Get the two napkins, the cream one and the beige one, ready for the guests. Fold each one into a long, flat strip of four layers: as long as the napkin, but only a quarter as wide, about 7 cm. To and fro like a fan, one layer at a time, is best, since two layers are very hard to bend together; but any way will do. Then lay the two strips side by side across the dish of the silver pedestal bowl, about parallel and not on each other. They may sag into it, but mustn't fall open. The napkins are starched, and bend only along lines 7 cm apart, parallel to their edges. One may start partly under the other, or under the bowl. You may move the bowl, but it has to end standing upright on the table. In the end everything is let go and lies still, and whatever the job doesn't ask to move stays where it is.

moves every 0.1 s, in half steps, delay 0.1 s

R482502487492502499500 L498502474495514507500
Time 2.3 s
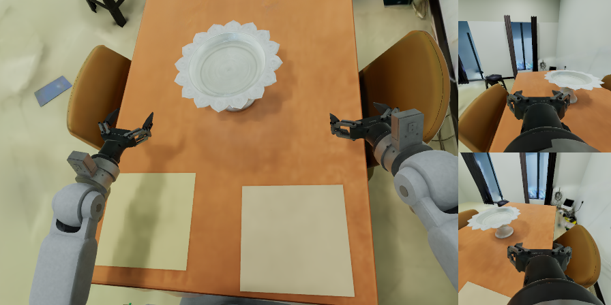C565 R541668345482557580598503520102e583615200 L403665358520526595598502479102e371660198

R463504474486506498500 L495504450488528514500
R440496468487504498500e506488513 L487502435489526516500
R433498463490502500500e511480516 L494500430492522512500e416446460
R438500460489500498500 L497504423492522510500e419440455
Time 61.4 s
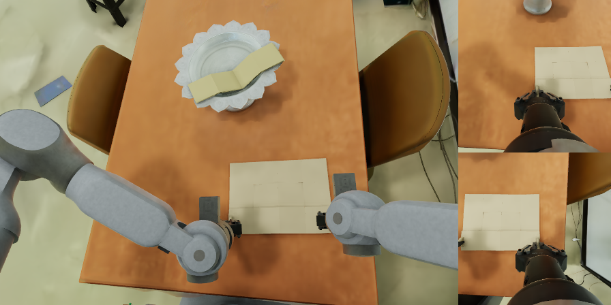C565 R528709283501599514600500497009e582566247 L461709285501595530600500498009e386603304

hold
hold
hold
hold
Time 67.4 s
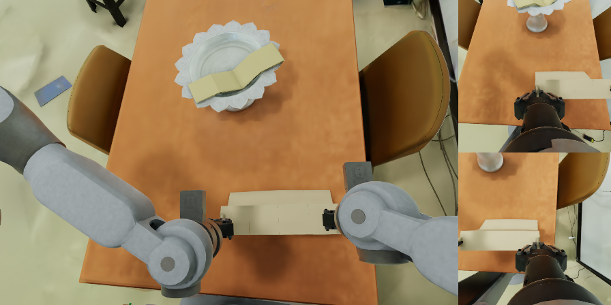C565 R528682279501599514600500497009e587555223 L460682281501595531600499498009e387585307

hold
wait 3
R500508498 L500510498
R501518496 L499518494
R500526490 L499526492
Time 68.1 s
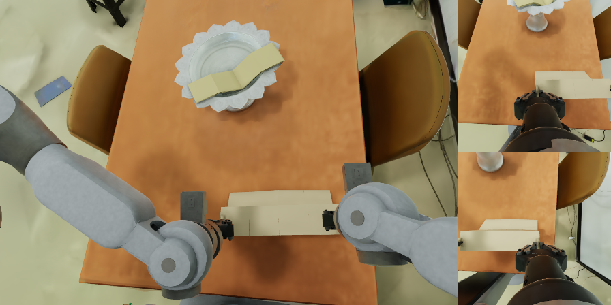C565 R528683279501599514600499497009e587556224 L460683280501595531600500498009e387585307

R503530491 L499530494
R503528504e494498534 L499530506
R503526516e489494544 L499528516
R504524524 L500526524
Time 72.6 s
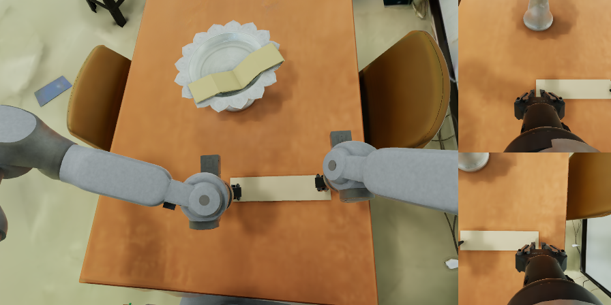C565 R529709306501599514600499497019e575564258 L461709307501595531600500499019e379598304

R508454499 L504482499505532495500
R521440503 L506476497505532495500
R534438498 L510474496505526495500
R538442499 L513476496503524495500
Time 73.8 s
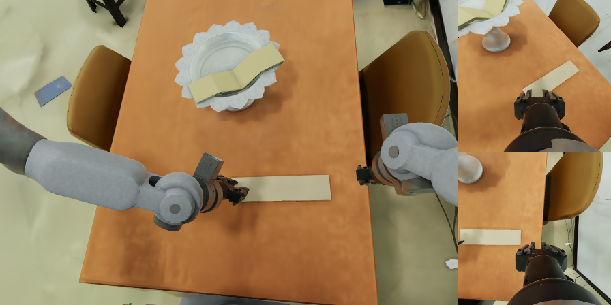C565 R549692304501599514600500497019e583554238 L472700307530590531581493442041e371588304

Re483474521 L536494500505536495512e496498499
Re478466528 L535498504507536495517e496500499
R504496501 L535502502507534493512
L533504502505534495518
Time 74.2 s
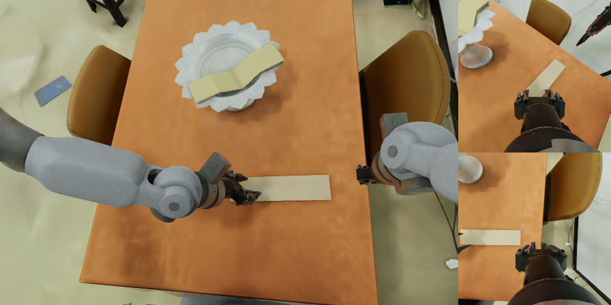C565 R549691304501599514600499498019e580550241 L480699307542587525562493422060e371586304

Re481474521 L533502504505534495512
Re475468529 L534504508507534495518
L532510507507534495512
L534512506507534495508e515508504
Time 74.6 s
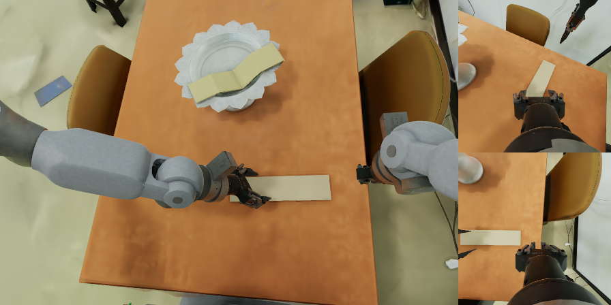C565 R549691304501599514600499498019e578547243 L487700307552584517540494409080e373585305

L528514507507532495500e513510502
Re476474524 L519510505503518495500
Re474472527 L513512504502514498500
L514514500504518497500
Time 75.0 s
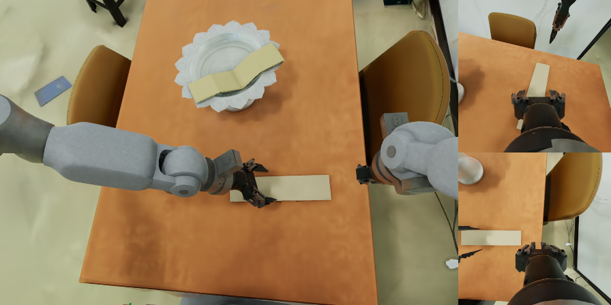C565 R549691304501599514600500497019e576545245 L493702307557582509521496402084e376586305

L513514502504516497500
L509512503502514498500
Re485484517 L506508501502510500500e500514498
Re483484517 L505510503504514497500e498514498
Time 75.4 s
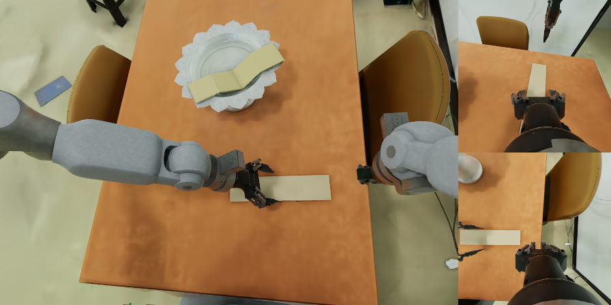C565 R549691304501599514600500497019e575544246 L495704307559580504510498401084e379586306

L506510499503520495500
L501514506504522497500
L501508504502512498500
L500500510e496506499
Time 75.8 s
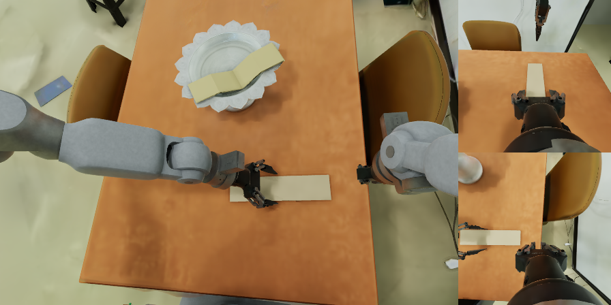C565 R550691304501599514600499498019e573542248 L496707307561579498497500400084e380588306

hold
hold
hold
hold
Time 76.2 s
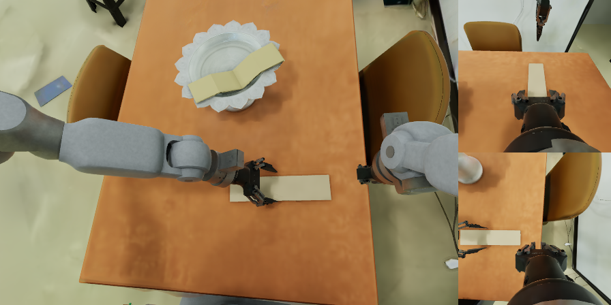C565 R550691304501599514600499497019e573542248 L496707308562579498497500400084e379588305

L502506498
L504512497
L504512499
L504512499500498502500
L504514499
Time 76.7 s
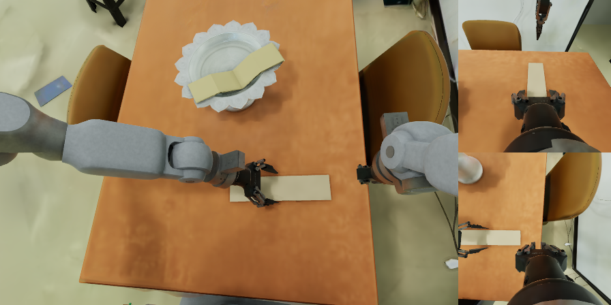C565 R550691304501599514600499497019e573542248 L496708307562579498497500400084e380590305

L504512497e493524495
L502508502e489524494
L500508502
L500508502
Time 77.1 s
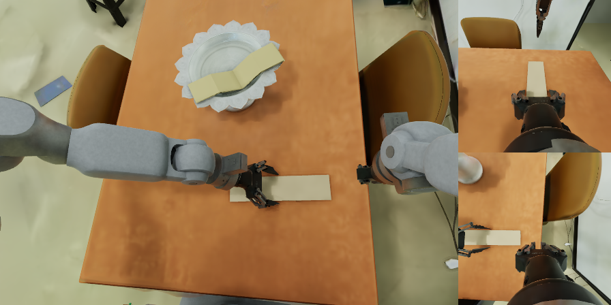C565 R550691304501599514600499497019e573542248 L497711307561579499498500400084e379593305

L500508500
L500510500
L502510498
L500512498
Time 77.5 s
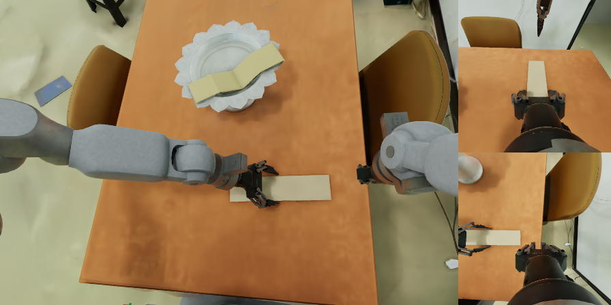C565 R550691304501599514600499497019e573542248 L497712308561579499498500400085e379594305

L500500500
L500500500500500500500
hold
hold
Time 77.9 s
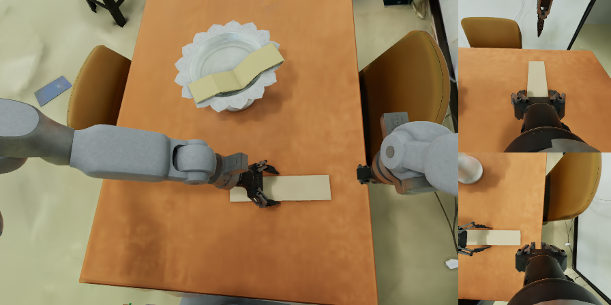C565 R550691304501599514600499497019e573542248 L497712308562579499498500400086e380595305

L500500500500500500490
L500500500500500500490
L498500500500500500483
L498502500500500500488
L496502501500500502492
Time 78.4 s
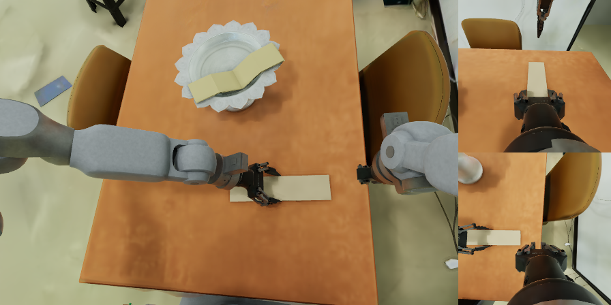C565 R550691304501599514600499497019e573542248 L498711308562578498498500400072e380595305

L496504499
L496496499e491504497
L496490499e487504496
L500476498
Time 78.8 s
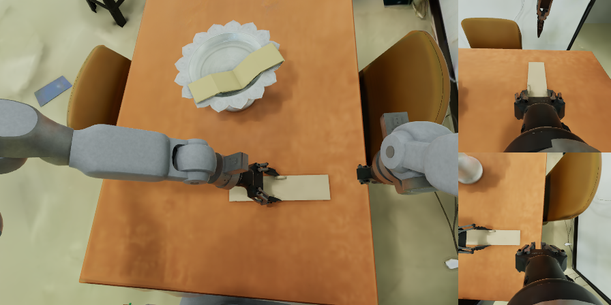C565 R550691304501599514600499497019e573542248 L497711308561579499498500400069e379594304

L506464497
L506458499
L504460499
L504474497
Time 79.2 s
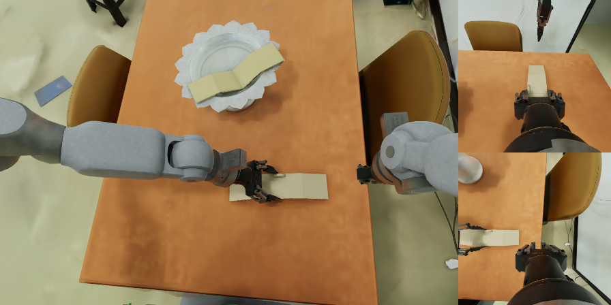C565 R550691304501599514600499497019e573542248 L497705308561579499498500400069e377592304

L504486497e491502497
L504494497e493508497
L504496497
L504498497
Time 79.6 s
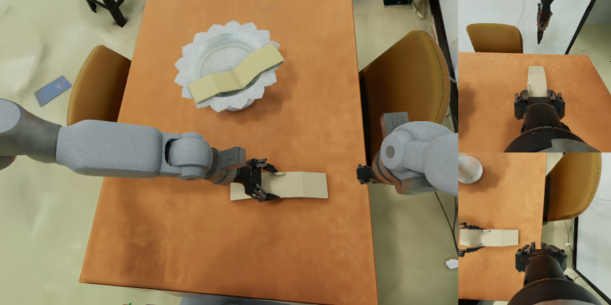C565 R550691304501599514600499497019e573542248 L497703308561579499498500400069e375592304

L504498497
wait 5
L498474502
L498448502
L497410517502496498500
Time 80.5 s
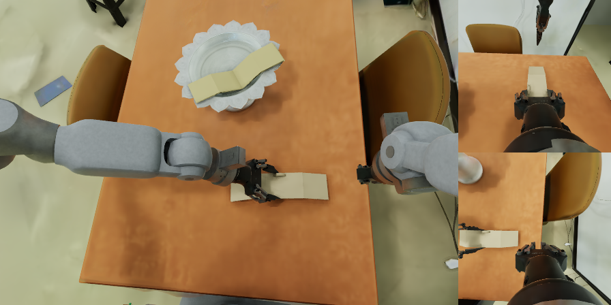C565 R550691304501599514600499497019e573542248 L497700307561579498498500400069e374590304

L494392521500492498500
L488388537502490500500
L485392545502490500500
L478402561502488500500
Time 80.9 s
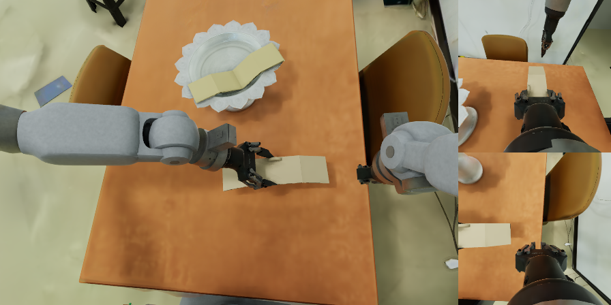C565 R550691304501599514600499497019e573542248 L495680313561579502504499400069e368579303

L474410572502488500500
L470422584502488500500e482432487
L468428595502488500500e490432488
L465450593502488500500
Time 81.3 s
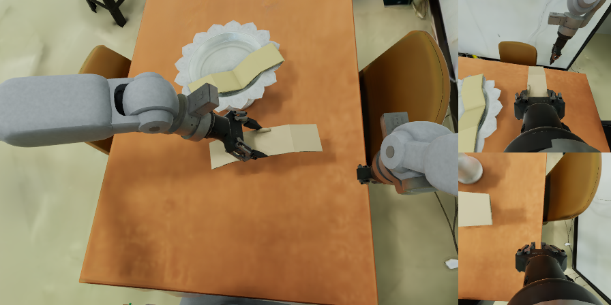C565 R550691304501599514600499497019e573542248 L490663326561579506511499401069e362568301

L470466582500488500500
L470474574500490500500e503464493
L483478552502494500500e509460494
L481484554502494502500
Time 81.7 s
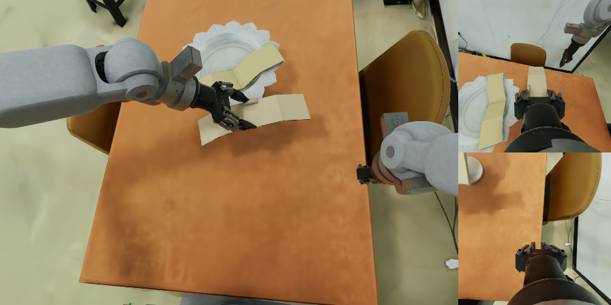C565 R550691304501599514600499497019e573542248 L484656340561578510517499402069e361562299

L478486559500492502500
L471480578502490502500
L479486554502494500500
L479492554502494500500e514478500
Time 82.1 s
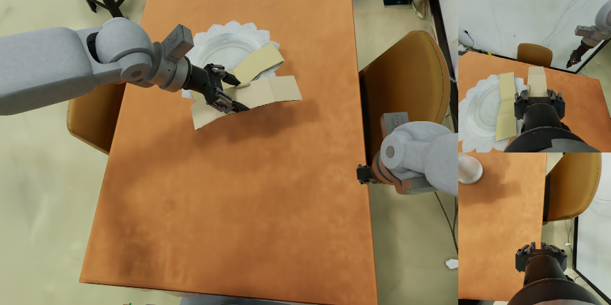C565 R550691304501599514600499497019e573542248 L480653351560579513522499402069e363558299

L476494563500492500500e520478501
L469490580502490502500
L477492557502492500500
L479496554502494500500
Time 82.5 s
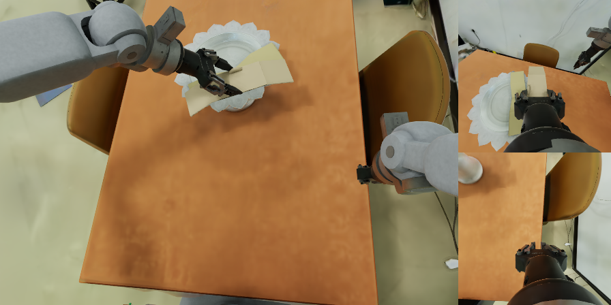C565 R550691304501599514600499497019e573542248 L476651363560578516527500404069e366556299

L476502561500494500500e521500506
L469502580500490502500e526502510
L477500557500492502500
L479502556502492500500
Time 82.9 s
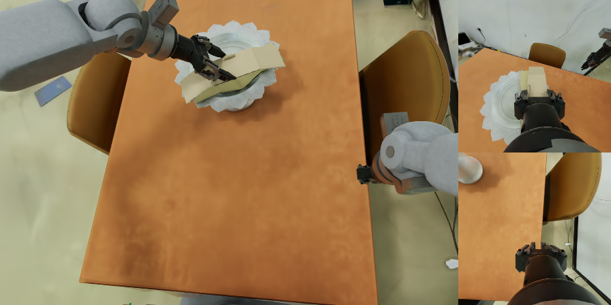C565 R550691304501599514600499497019e573542248 L472652373559579518530499405069e369557300

L476510561500492500500
L469512576500492502500
L477506555502494502500
L477508555502492500500
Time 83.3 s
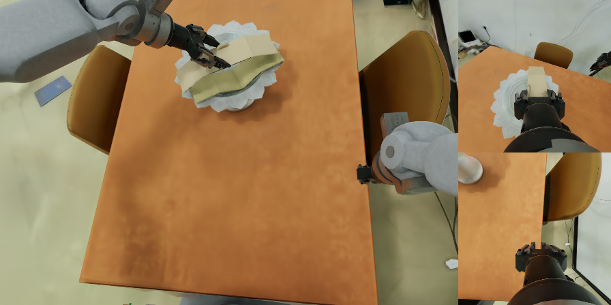C565 R550691304501599514600499497019e573542248 L468654383558579520534499406069e372560302

L477512555502492500500
L476514559502492500500
L480508548
L484506537500496502500
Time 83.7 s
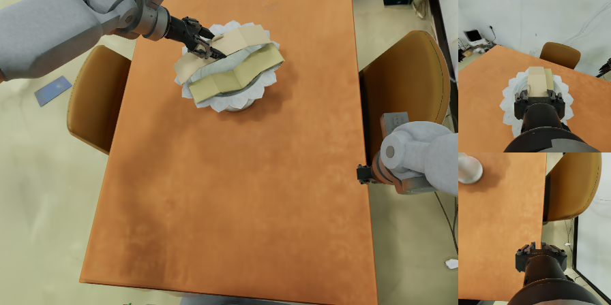C565 R550691304501599514600499497019e573542248 L465656393558578522537499407069e376564304

L485506531500494502500
L490506526
L490506522500496500500
L491504520502496500500
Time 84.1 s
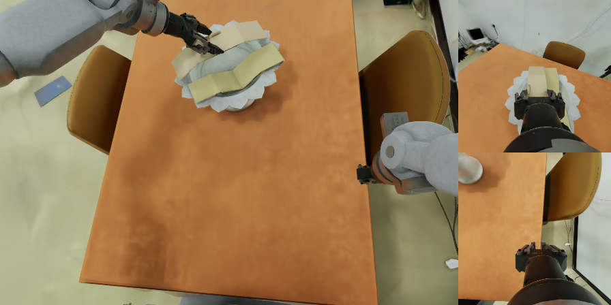C565 R550691304501599514600499497019e573542248 L463658398557579524540499408069e379567305

L493504517502496500500
L493504517
L495502517500496500500
L495502515
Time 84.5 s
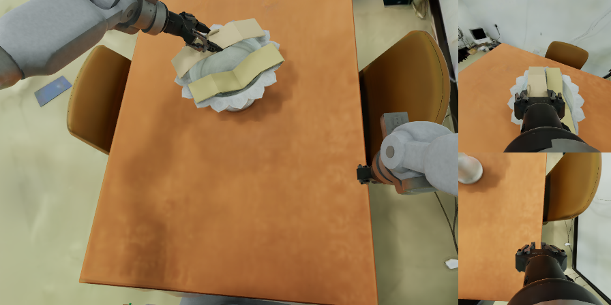C565 R550691304501599514600499497019e573542248 L461659400557579525541499409069e380569305

L495500509
L497498505
hold
hold
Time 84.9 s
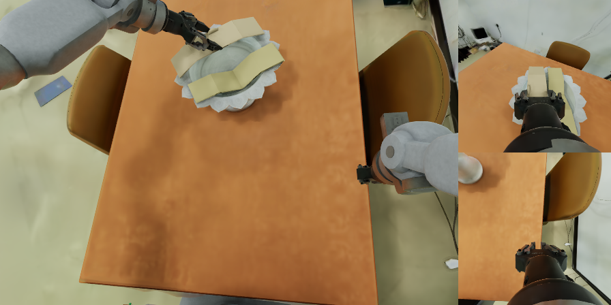C565 R550691304501599514600499497019e573542248 L461659402556579526542499409069e381570306

L498514502
L498530502
L500542500
L500542500
L498538502
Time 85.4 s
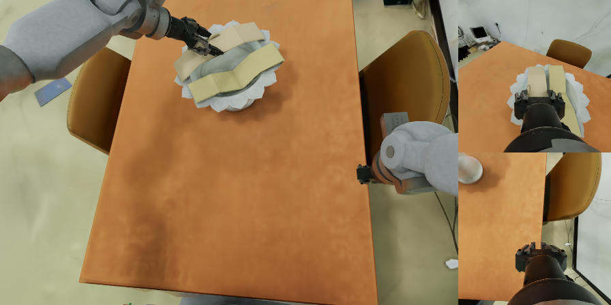C565 R550691304501599514600499497019e573542248 L461665402556579525542499409069e382573306

L498538502
L498530502
L498526502
L499514504502498500513
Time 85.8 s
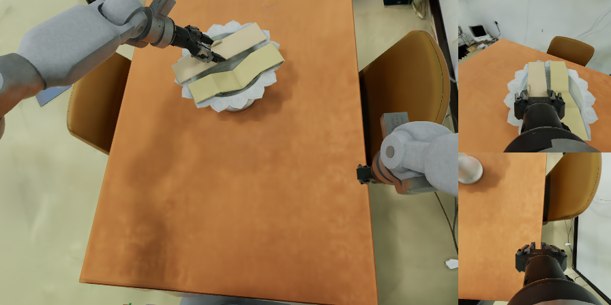C565 R550691304501599514600499497019e573542248 L461671401556579525542499409069e383577307

L498506502500498502513
L500500500500500500510
Le494506499
hold
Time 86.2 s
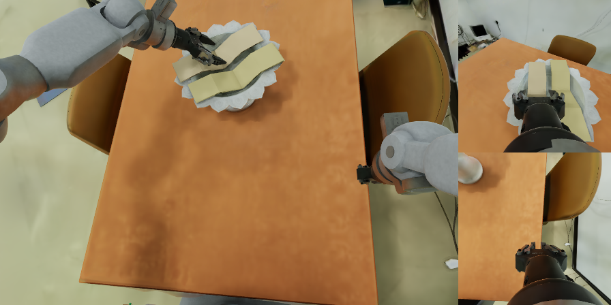C565 R550691304501599514600499497019e573542248 L461673402556579526543500410081e384578307

hold
hold
L491486497
L485472495
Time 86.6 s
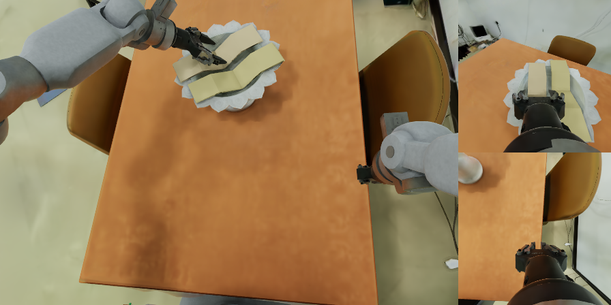C565 R550691304501599514600499497019e573542248 L461673402556579526543499410081e382578306

L480454491
L482446487
L475454482
L468466481
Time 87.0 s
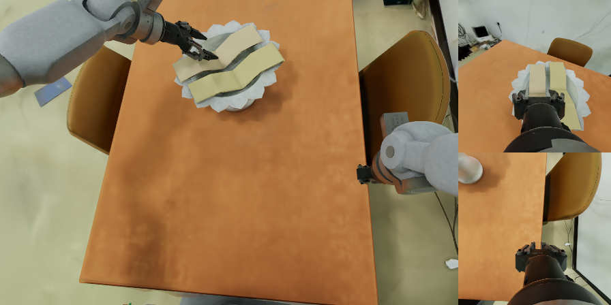C565 R550691304501599514600499497019e573542248 L456664400556578526543499410081e376572305

L455480473
L446482469
L452486472
L452488470
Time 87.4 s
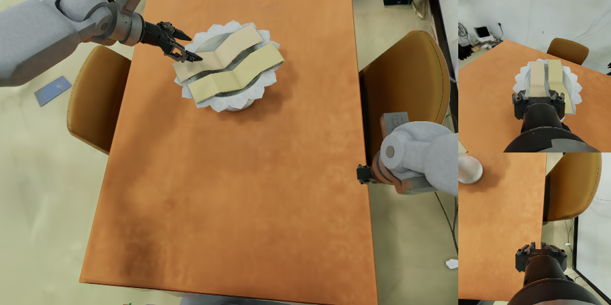C565 R550691304501599514600499497019e573542248 L445659396556579527544499410081e365566301

L448488466
L449490474
L459492475
L465494474
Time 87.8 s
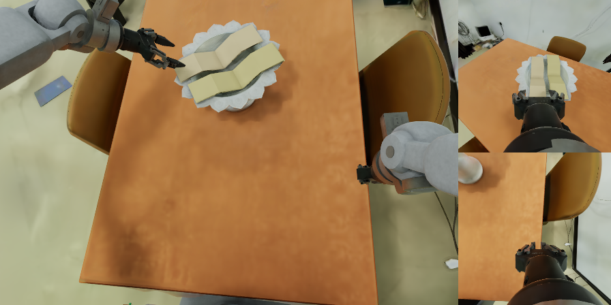C565 R550691304501599514600499497019e573542248 L435658391556579526544499410081e355563296

L462494478
L473496482
L483494487e478504488
L486496488
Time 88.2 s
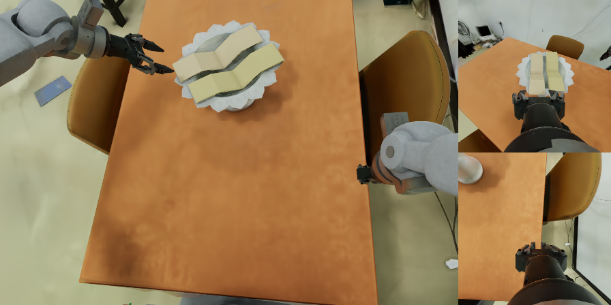C565 R550691304501599514600499497019e573542248 L427657387556579526543499410081e349561293

L490496490
L490498492
L491496493
L489496494
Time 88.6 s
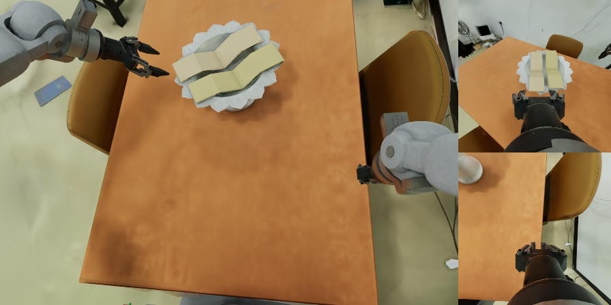C565 R550691304501599514600499497019e573542248 L425657385556579526543499410081e346562291

L488498492
L491496493
L497496496
L502496500
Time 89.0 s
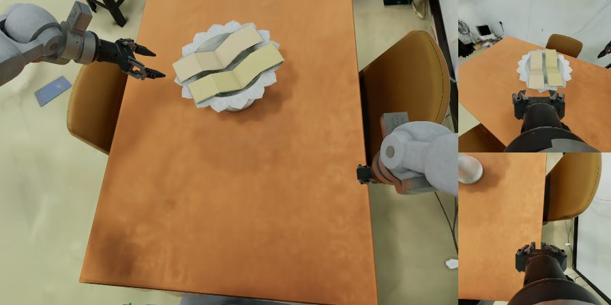C565 R550691304501599514600499497019e573542248 L422657384556579526543499410081e344562289

hold
hold
L502496500
L502498500
hold
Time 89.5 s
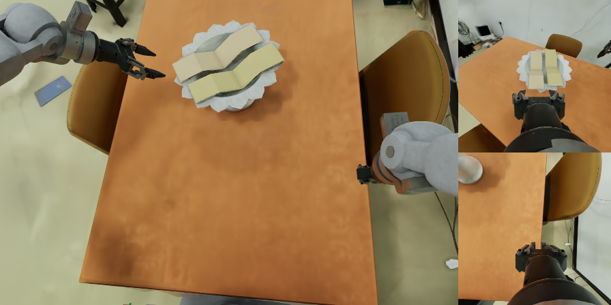C565 R550691304501599514600499497019e573542248 L423657384556579526543499410081e344561289

hold
hold
hold
hold
